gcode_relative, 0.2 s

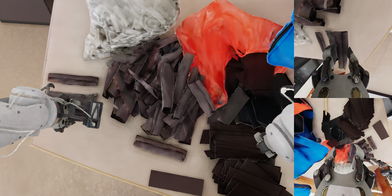R 381 -269 253, 10 -14 -99, -59 79 -17, 48. L 430 239 63, 20 -22 -96, -97 7 -22, 31. Camera 233 10 1123, 24 2 -97, 9 -100 0

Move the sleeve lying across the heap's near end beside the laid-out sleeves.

T1 G91 G1 X0.0 Y0.0 Z0.0 A0.0 B0.0 C0.0 S48.2
T2 G91 G1 X-1.2 Y5.7 Z-23.5 A-0.1 B-0.3 C2.2 S0.0
